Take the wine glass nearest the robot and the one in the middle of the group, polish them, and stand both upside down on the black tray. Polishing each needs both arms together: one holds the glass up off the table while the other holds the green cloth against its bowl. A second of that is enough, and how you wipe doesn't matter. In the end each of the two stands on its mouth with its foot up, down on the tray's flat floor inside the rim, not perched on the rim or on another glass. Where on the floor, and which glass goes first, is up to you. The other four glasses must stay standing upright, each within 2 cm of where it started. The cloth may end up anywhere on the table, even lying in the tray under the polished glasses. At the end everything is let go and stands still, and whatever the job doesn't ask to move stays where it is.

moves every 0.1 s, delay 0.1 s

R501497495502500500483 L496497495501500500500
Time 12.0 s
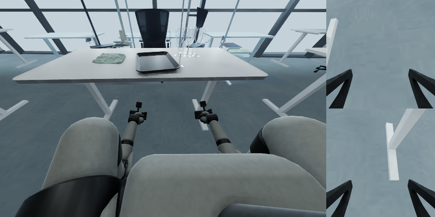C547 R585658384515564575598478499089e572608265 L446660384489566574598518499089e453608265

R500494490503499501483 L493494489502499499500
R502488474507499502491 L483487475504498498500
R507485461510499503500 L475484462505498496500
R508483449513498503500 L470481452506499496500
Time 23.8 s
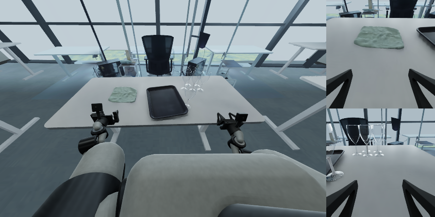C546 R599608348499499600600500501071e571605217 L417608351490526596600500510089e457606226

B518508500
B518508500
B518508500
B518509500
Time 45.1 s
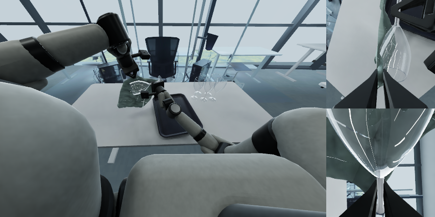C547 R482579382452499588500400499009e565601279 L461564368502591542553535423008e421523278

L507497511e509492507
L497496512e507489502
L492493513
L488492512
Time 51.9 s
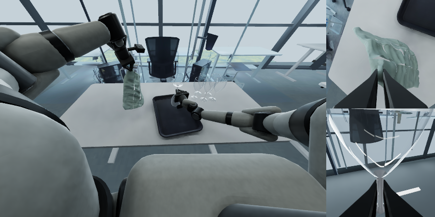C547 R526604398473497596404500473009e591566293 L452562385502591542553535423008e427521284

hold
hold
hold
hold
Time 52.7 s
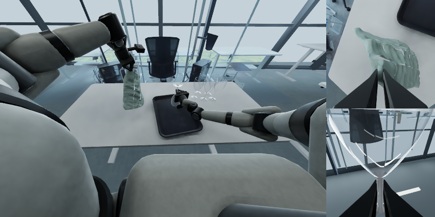C547 R526604398473497596404500473009e591566293 L452562385502591542553535423008e427521284

hold
hold
hold
hold
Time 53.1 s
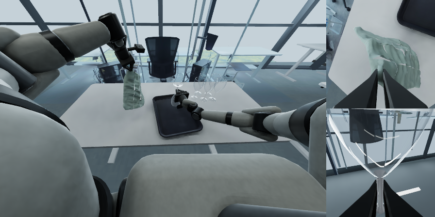C547 R526604398473497596404500473009e591566293 L452562385502591542553535423008e427521284

hold
hold
hold
hold
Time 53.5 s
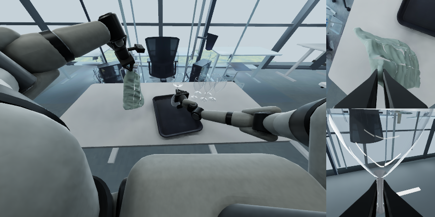C547 R526604398473497596404500473009e591566293 L452562385502591542553535423008e427521284

hold
hold
hold
hold
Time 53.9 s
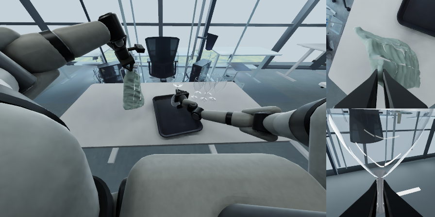C547 R526604398473497596404500473009e591566293 L452562385502591542553535423008e427521284

hold
hold
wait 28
R500499501500500500540
R500499500500500500540
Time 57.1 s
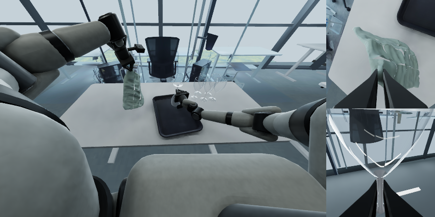C547 R526604398473497596404501473016e591566293 L452562385502591542553535423008e427521284

R499498500500499501539
R496497499500499501519
R496496500500499501506
R496497500
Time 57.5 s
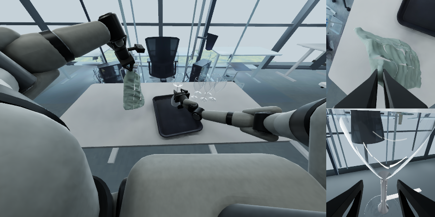C547 R527605398474497596404501474054e591566293 L452562385502591542553535423008e427521284

R497498500
R498498500
R500496493
R503495485500500501500
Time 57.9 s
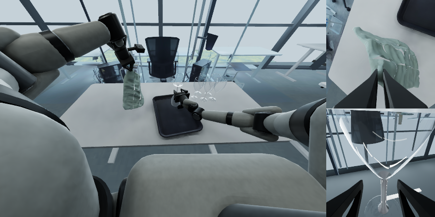C547 R527604397473497596404500473054e592565292 L452562385502591542553535423008e427521284

R508491470500501501500
R515488461500503502500e521468490
R520487463498505510500e518471490
R524484472497507518500
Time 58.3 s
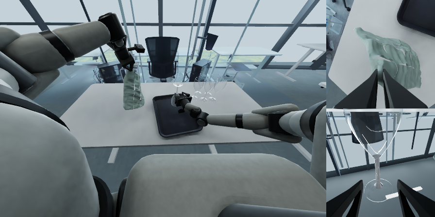C547 R529603384474498597404495474054e598560289 L452562385502591542553535423008e427521284

R524487485496508526500
R523500491494508531500
R522508495494508533500
R519504497496508534500e500521492
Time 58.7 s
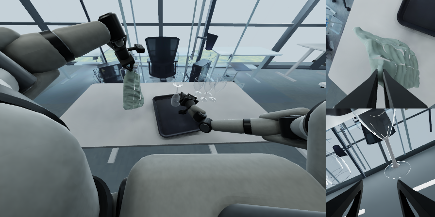C547 R540599379488497599413452489054e602562284 L452562385502591542553535423008e427521284

R519503498497508534500e499522491
R518503499498508534500
R516503498499508534500
R518507497499508534500
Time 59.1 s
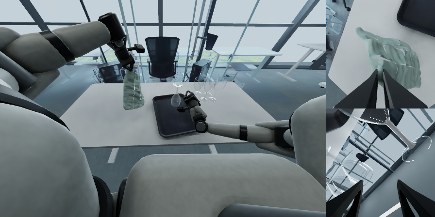C547 R549599380501498600445417499054e602572279 L452562385502591542553535423008e427521284

R518508497501507535500
R517509497502507535500
R516512497502506535500
R515513497502505535500
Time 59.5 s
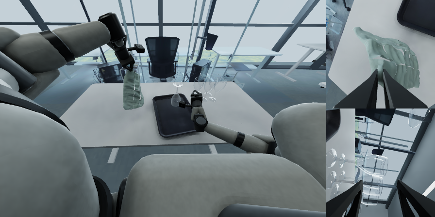C547 R557601380513498599491400500054e599587270 L452562385502591542553535423008e427521284

R517513498504505535500
R517513499505504535500e466545465
R519515500505504535500e458544465
R519519499505503536500
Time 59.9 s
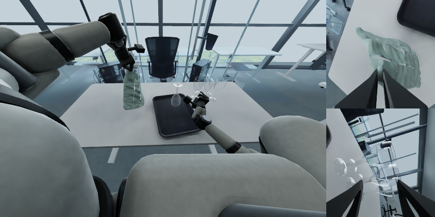C547 R565603381519498598533406492054e591600260 L452562385502591542553535423008e427521284

R519520501506502536500
R523516503507503535500
R525519504506503534500e452519490
R525520504506502534500e448517493
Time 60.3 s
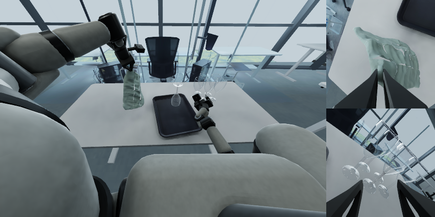C547 R574609382522500598574435483054e577610253 L452562385502591542553535423008e427521284

R523527508505501536500
R523525512507502536500
R522523521506502530500e470498526
R518519530506501525500e475493537
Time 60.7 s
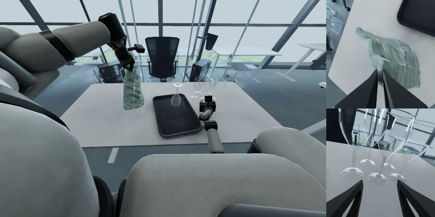C547 R585620386524503597595479477054e562614255 L452562385502591542553535423008e427521284

R510511529505500516500
R504504523503500508500
R501500512502500503500
R501499504
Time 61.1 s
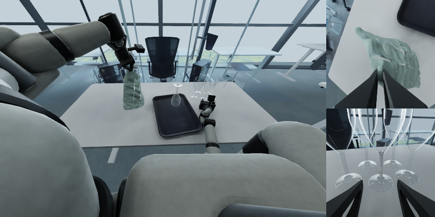C547 R589625396524503597597499476054e557611265 L452562385502591542553535423008e427521284

hold
hold
hold
hold
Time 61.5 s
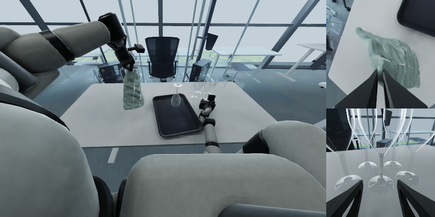C547 R589625396524503597597499476054e557611266 L452562385502591542553535423008e427521284

hold
hold
hold
hold
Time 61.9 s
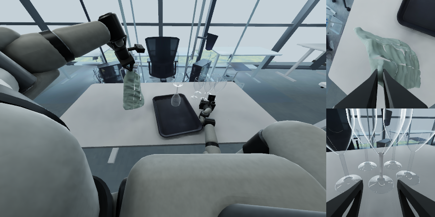C547 R589625396524503597597499476054e557611266 L452562385502591542553535423008e427521284

hold
hold
hold
hold
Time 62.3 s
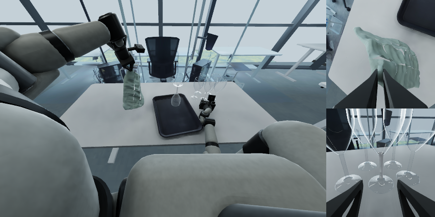C547 R589625396524503597597500476054e557611266 L452562385502591542553535423008e427521284

hold
hold
hold
R501499503500500500486
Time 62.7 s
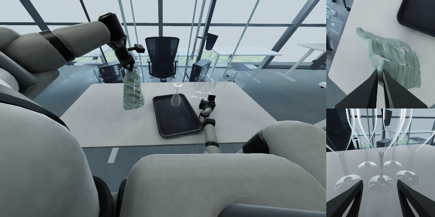C547 R589625396524503597597500476054e557611267 L452562385502591542553535423008e427521284

R502499506500500500486
R503499513500500500492
R504499519
R506499525
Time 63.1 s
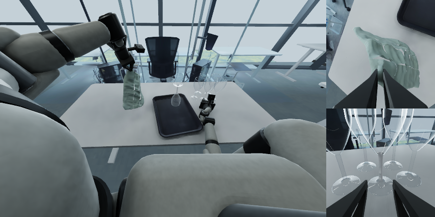C547 R591627400524504597597500476040e558608272 L452562385502591542553535423008e427521284

R507497529
R506496527
R505494525
R503495517
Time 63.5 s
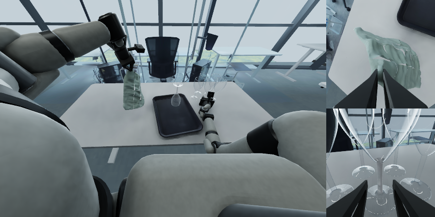C547 R593628410524503597597500476040e560601283 L452562385502591542553535423008e427521284

R502496511
R501497505
hold
hold
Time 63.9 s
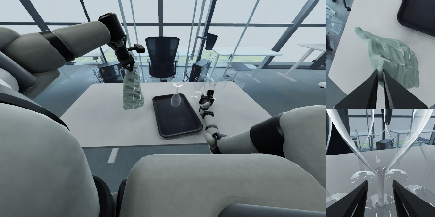C547 R594627413524503597597500476040e561597288 L452562385502591542553535423008e427521284

hold
hold
hold
hold
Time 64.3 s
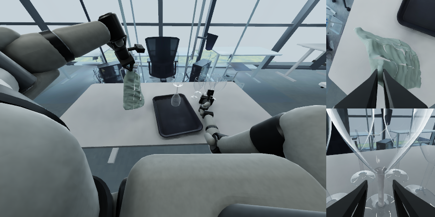C547 R594627413524503597597500476040e561597288 L452562385502591542553535423008e427521284

hold
hold
hold
hold
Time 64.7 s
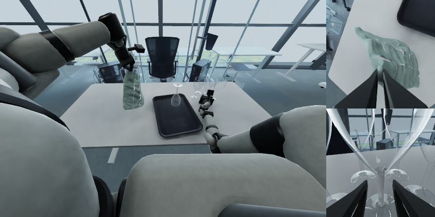C547 R594627413524503597597500476040e561597288 L452562385502591542553535423008e427521284

hold
hold
hold
hold
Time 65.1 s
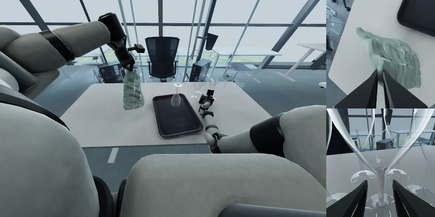C547 R594627413524503597597500476040e561597288 L452562385502591542553535423008e427521284

R500499500500500500460
R500499500500500500460
R499500500499500500475
R499500500499500500492
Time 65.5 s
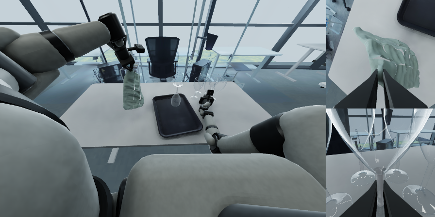C547 R594627413524503597597500476008e561597288 L452562385502591542553535423008e427521284

R500499500500500500492
R500499500500500500492
R498494496
R497489491
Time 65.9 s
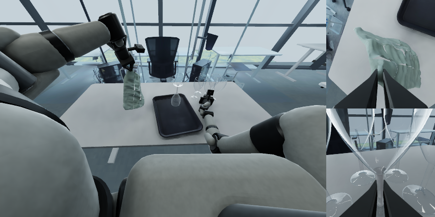C547 R594626413524504597597500476008e561598286 L452562385502591542553535423008e427521284

R493483479
R491483469
R489481459
R488485453
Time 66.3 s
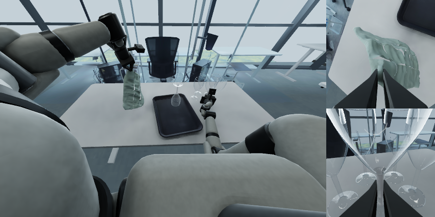C547 R591618402523503597597499477008e558608271 L452562385502591542553535423008e427521284

R479482454499495494492
R472479458498491488492
R465478469498486481492
R460478478498483477492
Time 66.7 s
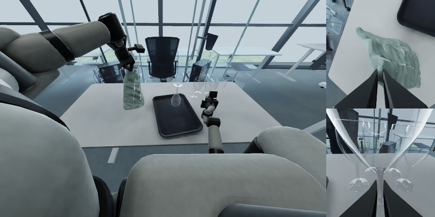C547 R583611387516503599598488485008e559614255 L452562385502591542553535423008e427521284

R458480483499482475492
R458478484501482475492
R457478485503482475492
R455477485504481475492
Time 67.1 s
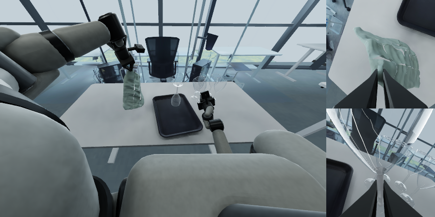C547 R564602379489502599587451510008e573613245 L452562385502591542553535423008e427521284

R452477486506482475492
R450476487508483475492
R443474490510485475492
R440471491511486474492
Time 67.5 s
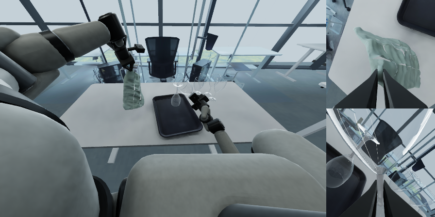C547 R543595373467501594560423522008e584608246 L452562386502591542553535423008e427521284

R435472494511489476492
R436474498512492476492
R433477502512495479492
R436480506511498480492
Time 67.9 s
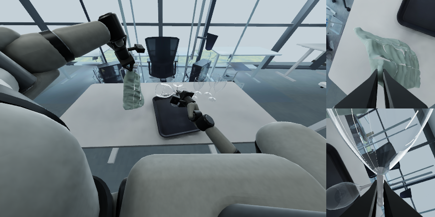C547 R515587370454501589527405514008e586604258 L452562385502591542553535423008e427521284

R435479508511498482492e479489547
R436476510512498483492e475486548
R448479520509499488492
R457482527506500493492
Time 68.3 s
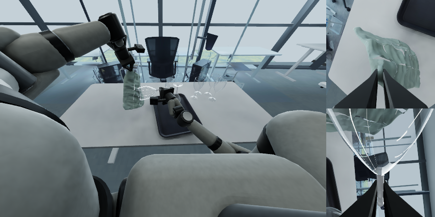C547 R492583373452501588505400504008e578601272 L452562385502591542553535423008e427521284

R474488527504501497492
R483490520
R491494510
R497493504
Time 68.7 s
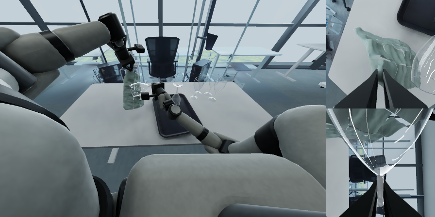C547 R482581382452501588499400501008e569598281 L452562385502591542553535423008e427521284

R500494502
R500495502
R500495501
R500494501
R500496501
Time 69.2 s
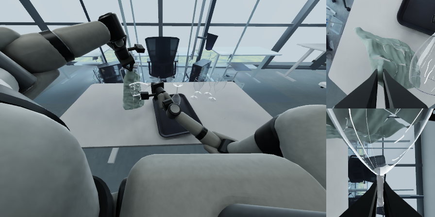C547 R482581382452500588499400500008e568598281 L452562385502591542553535423008e427521284

R499497501
R499498500
hold
hold
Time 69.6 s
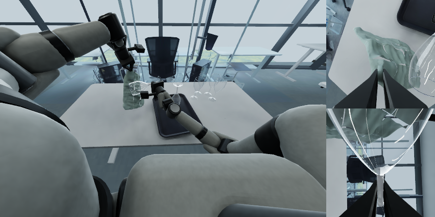C547 R482580382452500588500400499008e568598282 L452562385502591542553535423008e427521284

hold
hold
hold
hold
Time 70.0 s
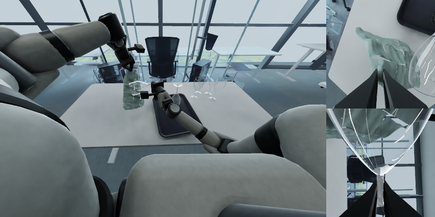C547 R482580382452500588500400500008e568598282 L452562385502591542553535423008e427521284

hold
hold
hold
hold
hold
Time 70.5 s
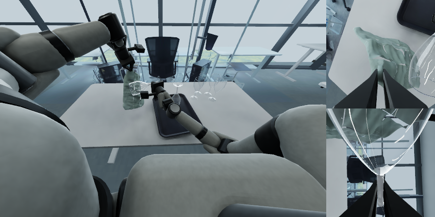C547 R482580382452500588500400500008e568598282 L452562385502591542553535423008e427521284

hold
hold
hold
hold
hold
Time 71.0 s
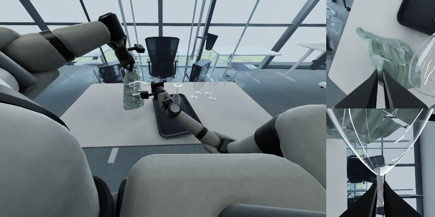C547 R482580382452500588500400500008e568598282 L452562385502591542553535423008e427521284

hold
hold
hold
hold
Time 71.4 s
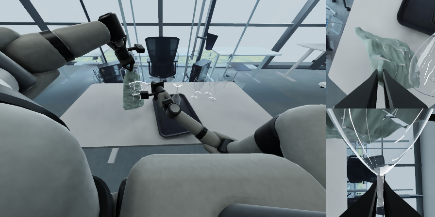C547 R482580382452500588500400500008e568598282 L452562385502591542553535423008e427521284

hold
hold
hold
hold
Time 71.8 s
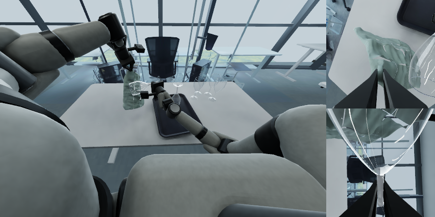C547 R482580382452500588500400500008e568598282 L452562385502591542553535423008e427521284

hold
hold
hold
hold
hold
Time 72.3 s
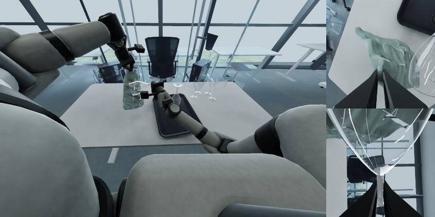C547 R482580382452500588500400500008e568598282 L452562385502591542553535423008e427521284

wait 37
L502500497
L505500495
L511500488
L514500481
L514501480
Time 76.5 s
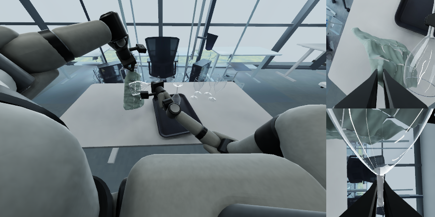C547 R482580382452500588500400500008e568598282 L456561383502590543553535423008e427520283

L513501482
L510504483
L510504485
L509503487
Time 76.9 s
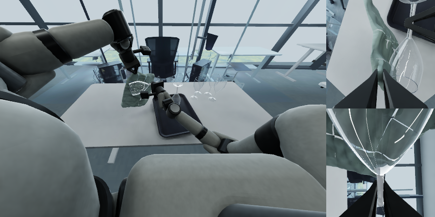C547 R482580382452500588500400500008e568598282 L461562375502590543553535423008e425520281

L509504487
L503503487
L496503487
L489501490e494491486
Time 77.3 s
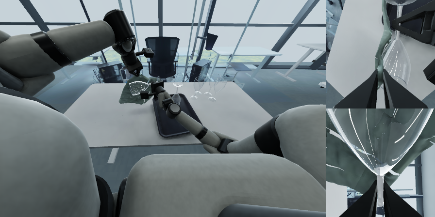C547 R482580382452500588500400500008e568598282 L464563370502590543552535422008e424521280

L487501491e494489486
L491498496
L495497499
L506498503
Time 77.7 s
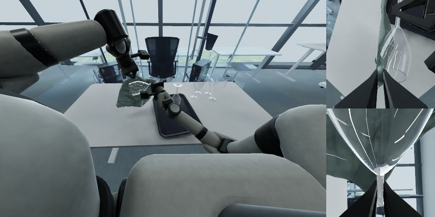C547 R482580382452500588500400500008e568598282 L459564367501591542554535423008e422519277

L512498506
L512498509
L506498511
L497498511e507492503
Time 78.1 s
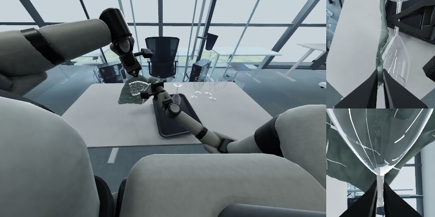C547 R482580382452500588500400500008e568598282 L463563371502590543553535423008e424519279

L492497511e505490500
L489494512
L489495512
L489498515
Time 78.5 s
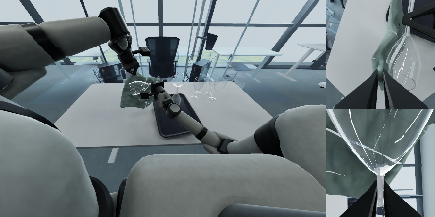C547 R482580382452500588500400500008e568598282 L459562375502590543554535423008e425517280

L488499517
L489499520
L489499522
L493500516
